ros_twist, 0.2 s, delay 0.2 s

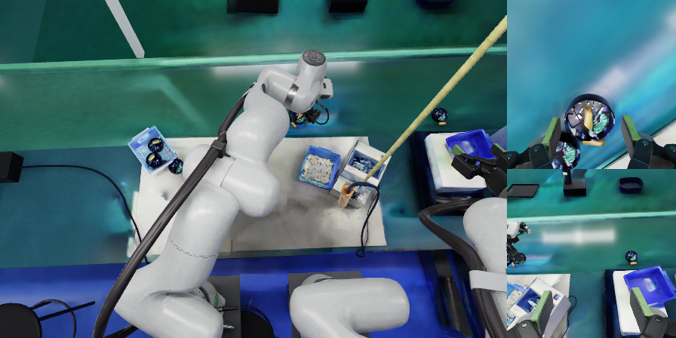R 351 -542 380, 83 1 -56, 1 -100 -1, 91. L 646 -183 14, -2 1 -100, -67 -74 1, 73. Camera 63 -5 1114, 33 0 -95, -3 -100 -2

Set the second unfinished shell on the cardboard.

right_twist: {linear: {x: 0.000, y: 0.000, z: 0.000}, angular: {x: 0.00, y: 0.00, z: 0.00}}
right_gripper: {position: 0.091}
left_twist: {linear: {x: 0.001, y: -0.001, z: -0.003}, angular: {x: 0.00, y: 0.00, z: 0.00}}
left_gripper: {position: 0.073}
